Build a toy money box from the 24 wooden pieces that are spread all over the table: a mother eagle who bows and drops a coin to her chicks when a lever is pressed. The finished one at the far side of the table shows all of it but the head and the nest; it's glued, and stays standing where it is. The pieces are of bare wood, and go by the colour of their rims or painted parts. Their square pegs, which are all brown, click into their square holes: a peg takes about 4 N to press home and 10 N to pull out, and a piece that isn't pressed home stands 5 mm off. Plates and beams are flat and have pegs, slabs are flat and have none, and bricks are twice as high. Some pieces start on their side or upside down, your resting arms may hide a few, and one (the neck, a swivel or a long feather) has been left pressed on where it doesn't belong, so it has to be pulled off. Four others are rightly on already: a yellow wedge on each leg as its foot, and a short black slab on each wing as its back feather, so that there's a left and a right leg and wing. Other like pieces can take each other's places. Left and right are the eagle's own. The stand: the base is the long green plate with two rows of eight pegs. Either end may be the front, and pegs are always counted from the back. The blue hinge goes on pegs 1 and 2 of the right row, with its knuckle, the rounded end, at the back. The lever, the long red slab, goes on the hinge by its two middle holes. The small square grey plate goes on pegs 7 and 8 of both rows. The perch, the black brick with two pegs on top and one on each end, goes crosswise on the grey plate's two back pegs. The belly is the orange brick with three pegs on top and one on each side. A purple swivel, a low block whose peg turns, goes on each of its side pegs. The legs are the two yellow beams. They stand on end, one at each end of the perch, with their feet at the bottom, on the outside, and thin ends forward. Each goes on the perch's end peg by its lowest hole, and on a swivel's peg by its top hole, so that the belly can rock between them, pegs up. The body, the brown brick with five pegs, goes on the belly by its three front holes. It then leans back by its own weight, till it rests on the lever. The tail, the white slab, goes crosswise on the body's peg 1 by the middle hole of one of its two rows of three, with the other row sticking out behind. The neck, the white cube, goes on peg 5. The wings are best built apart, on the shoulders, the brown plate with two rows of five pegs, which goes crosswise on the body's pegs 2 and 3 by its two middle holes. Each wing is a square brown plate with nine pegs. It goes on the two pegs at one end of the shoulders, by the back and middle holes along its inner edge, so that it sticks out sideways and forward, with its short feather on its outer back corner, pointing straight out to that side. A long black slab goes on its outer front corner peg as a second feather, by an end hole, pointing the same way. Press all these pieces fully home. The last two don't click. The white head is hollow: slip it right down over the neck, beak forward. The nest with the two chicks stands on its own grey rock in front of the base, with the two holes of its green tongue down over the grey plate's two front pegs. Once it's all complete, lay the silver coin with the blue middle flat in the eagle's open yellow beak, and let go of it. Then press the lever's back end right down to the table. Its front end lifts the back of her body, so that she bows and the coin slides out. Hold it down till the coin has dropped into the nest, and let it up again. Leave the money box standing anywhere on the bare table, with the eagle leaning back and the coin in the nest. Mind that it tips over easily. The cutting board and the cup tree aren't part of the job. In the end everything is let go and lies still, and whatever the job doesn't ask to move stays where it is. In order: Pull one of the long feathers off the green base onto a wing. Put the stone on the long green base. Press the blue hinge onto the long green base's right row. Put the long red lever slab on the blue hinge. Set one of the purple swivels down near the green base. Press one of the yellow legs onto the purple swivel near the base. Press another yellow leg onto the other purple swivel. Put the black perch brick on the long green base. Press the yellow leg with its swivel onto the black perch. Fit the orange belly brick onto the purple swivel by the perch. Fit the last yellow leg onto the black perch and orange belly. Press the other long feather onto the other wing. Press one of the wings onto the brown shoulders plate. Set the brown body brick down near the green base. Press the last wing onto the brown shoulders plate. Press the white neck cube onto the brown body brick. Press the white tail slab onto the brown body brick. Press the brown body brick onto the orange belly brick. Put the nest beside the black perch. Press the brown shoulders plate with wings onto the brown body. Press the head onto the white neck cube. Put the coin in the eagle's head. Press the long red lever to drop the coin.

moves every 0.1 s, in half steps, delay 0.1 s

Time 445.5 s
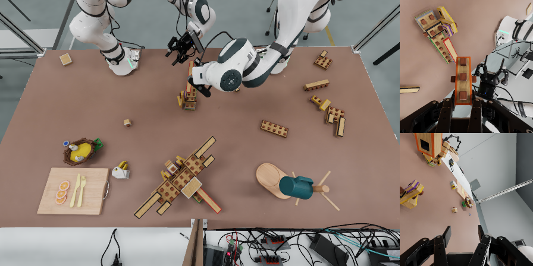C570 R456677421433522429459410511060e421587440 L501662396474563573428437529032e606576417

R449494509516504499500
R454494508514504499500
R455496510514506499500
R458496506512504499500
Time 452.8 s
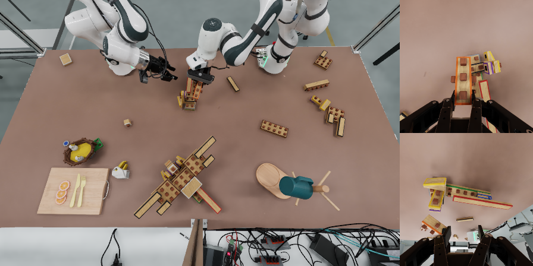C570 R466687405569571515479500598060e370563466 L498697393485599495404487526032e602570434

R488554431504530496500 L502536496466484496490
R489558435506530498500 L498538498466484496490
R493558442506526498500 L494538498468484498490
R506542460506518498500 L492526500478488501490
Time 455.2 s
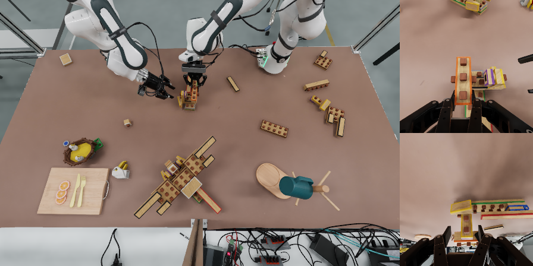C570 R462704386571571495508499600060e379564444 L491709392496587450400500508032e586577435

R498492502
R496492502
R496492502
R496494502
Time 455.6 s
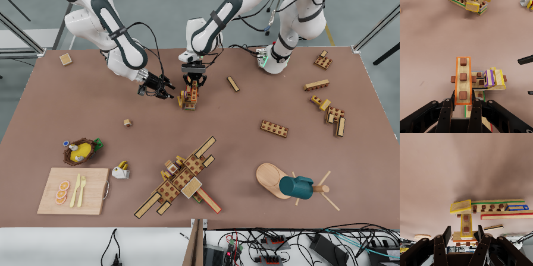C570 R462704386571570495508499600060e379564444 L491709392496586450400500508032e585577435

R496494502
R496498504
R494500506
R494502506
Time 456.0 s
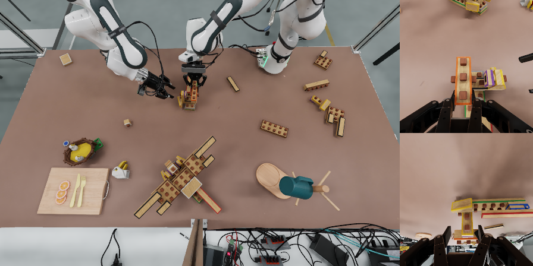C570 R462703386571570495508500600060e378564445 L491709392496586450400500508032e585577435

R496502506
R498502504
hold
hold
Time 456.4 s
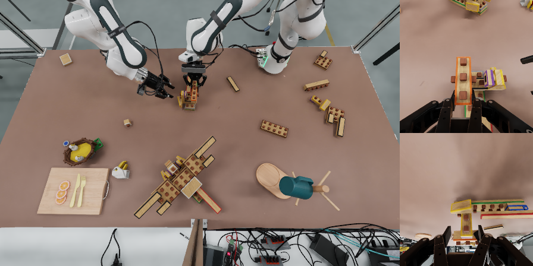C570 R461703386571570495508500600060e378564445 L491709392496586450400500508032e585577435

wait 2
R516512499
R530526498
R544540496
R552552493
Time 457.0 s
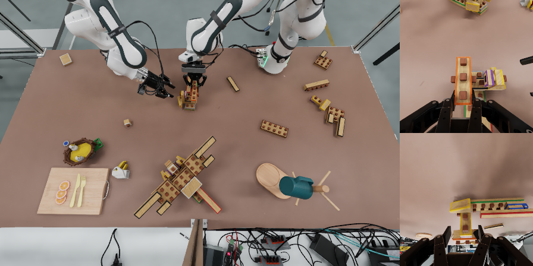C570 R462703387571570494509499600060e378564445 L491709392496586450400500508032e585577435

R547554488
R543560484502498506500
R539560484502498506500
R537556484500498506500
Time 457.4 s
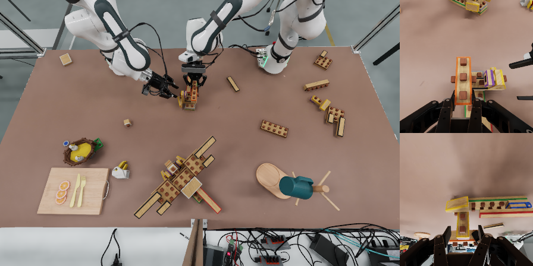C570 R467705388572569494509499600060e381565440 L491709392496586450400500508032e585577435

R533552486500498506500
R529548487500498506500
R527546487502498506500
R527544487502498506500
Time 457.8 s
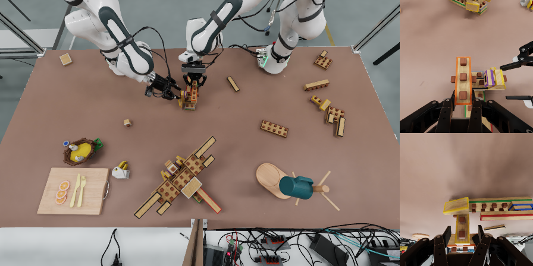C570 R470709388572569494508500600060e384567436 L491709392496586450400500508032e585577435

R525542487500498506500
R525542487500498506500
R519540487500498506500
R515538487500500506500
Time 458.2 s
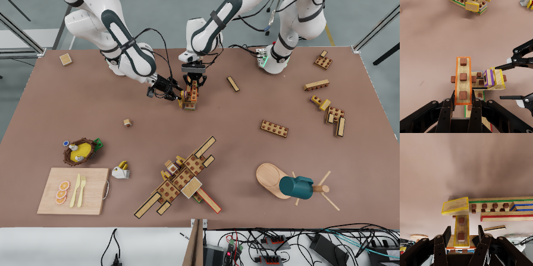C570 R473710388572569495508500600060e385568433 L491709392496586450400500508032e585577435

R513536487
R511534489
R511532489
R509532488502498506500
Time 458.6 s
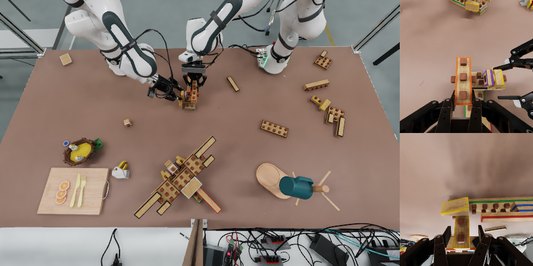C570 R473711387572569494508500600060e386569432 L491709392496586450400500508032e585577435

R509530490
R506530496
R502526502
R498518506
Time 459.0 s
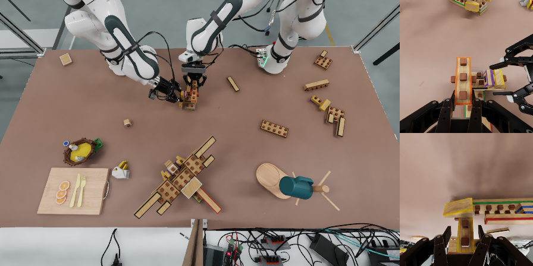C570 R475713385571570494508500600060e387570429 L491709392496587450400500508032e585577435

R496506504
R496496502
R494490500
R494490500
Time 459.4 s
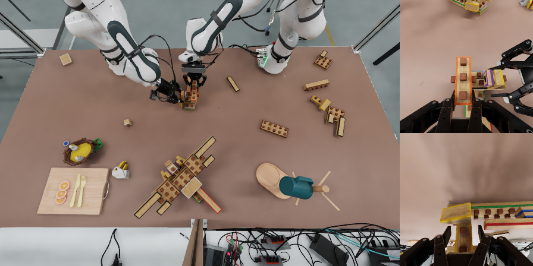C570 R475716386570571495508499600060e389572426 L491709392496587450400500508032e585577435

R494490500
R496490500
R496490502
R498490502
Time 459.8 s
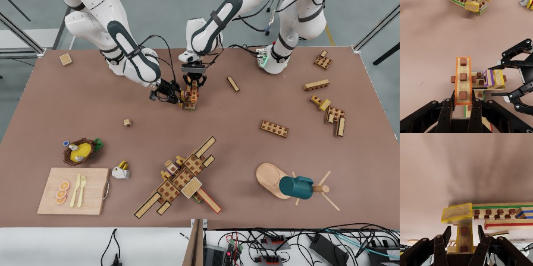C570 R475716386570571495507499600060e388572426 L491709392496587450400500508032e585577435

R498490504
R498490504
R496494506
R494498506
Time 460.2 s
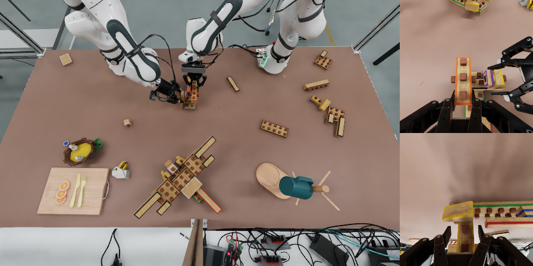C570 R475715385570571495507500600060e388571427 L491709392496587450400500508032e585577435

R494500508
R496502506
hold
hold
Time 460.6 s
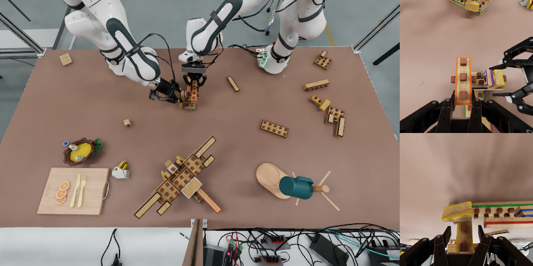C570 R474715386570571495508499600060e388571428 L491709392496587450400500508032e585577435

R502500500500500498460
R502498500500500498460
R502498500500500498460
R502500500500500498460
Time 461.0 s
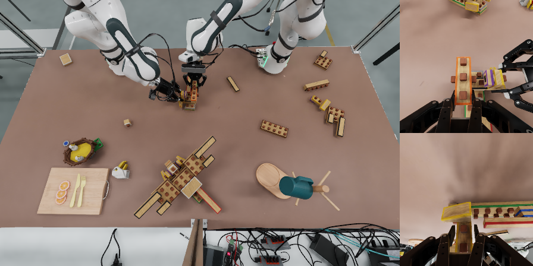C570 R474715386570571495508499600037e388571428 L491709392496587450400500508032e585577435

R502500498500500500469
R502500498498500500469
R502500498498500500469
hold
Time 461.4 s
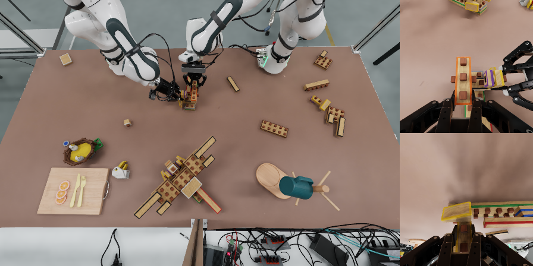C570 R474715386570571495508499600031e388571428 L491709392496587450400500508032e585577435

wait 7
R502502498 L496500500
R502506498 L492500500
R502508498 L486500499
R500512498 L480500501
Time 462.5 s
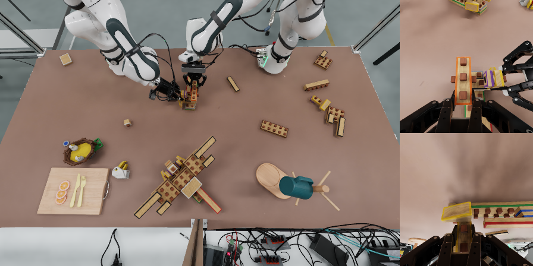C570 R474715386570571495507500600031e388571428 L491709392496587450400500508032e585577435

R500512498 L476500501
R500512498 L474500501
R500512498 L478504501
R500512498 L482508501
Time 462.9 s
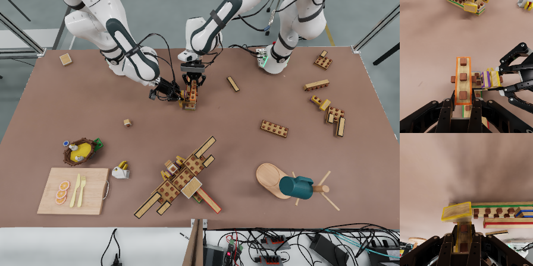C570 R474715386571571494507501600031e388571428 L490708392495586450400499509032e585577435

R500512498 L486510499
R500512498 L488510499
R500512498 L488510499
R500512498 L488510499
R500512498 L488510499
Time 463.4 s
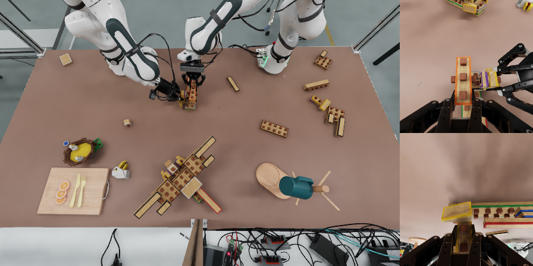C570 R474715386571571494507501600031e388571428 L489707392494586450400499509032e585577435

R500512498 L490512501
R500512498 L492510502
R500512498 L496506502
R500512498
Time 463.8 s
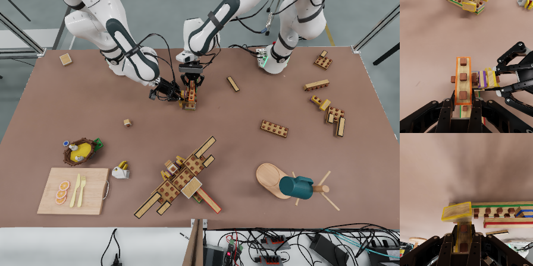C570 R474715386571570494508501600031e388571428 L488709392496587450400500508032e584579434

R500512500 L502496500
R500512500 L504494498
R500512500 L504494498
R500512500 L504494498
R500512500 L504494498
R500512500 L504494498
R500512500 L504494498
R500512500 L504494498
R500512500 L504494500
